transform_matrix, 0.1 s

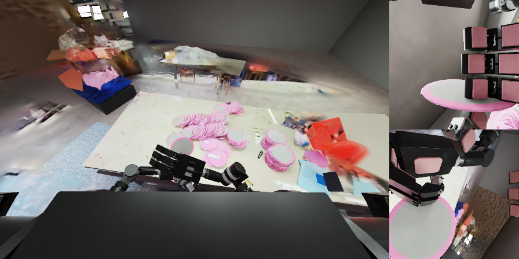R 332 130 346, -38 87 -30, 78 48 41, 101, tips -31 88 165, 25 193 213, 21 220 189, 22 239 159. L 464 89 253, 90 -30 -30, 24 94 -24, 3, tips -17 -100 155, -31 -101 123, -40 -119 99, -37 -136 73. Base. Camera 108 -2 932, 65 0 -76, 0 -100 0
right matrix: -0.499 0.778 -0.382 0.332 0.077 0.479 0.875 0.130 0.863 0.407 -0.298 0.346; gripper: 0.101; thumb: -0.031 0.088 0.165; index: 0.025 0.193 0.213; middle: 0.021 0.220 0.189; ring: 0.022 0.239 0.159
left matrix: -0.355 0.237 0.904 0.464 -0.144 0.942 -0.304 0.089 -0.924 -0.238 -0.300 0.253; gripper: 0.003; thumb: -0.017 -0.100 0.155; index: -0.031 -0.101 0.123; middle: -0.040 -0.119 0.099; ring: -0.037 -0.136 0.073
base: 0.000 0.000 0.000

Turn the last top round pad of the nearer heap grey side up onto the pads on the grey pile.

right gripper: 0.100; ring: 0.022 0.240 0.160
left matrix: -0.647 -0.230 0.727 0.455 -0.530 0.821 -0.212 0.086 -0.548 -0.523 -0.653 0.180; gripper: 0.002; index: -0.031 -0.101 0.124; middle: -0.040 -0.118 0.099; ring: -0.037 -0.135 0.073
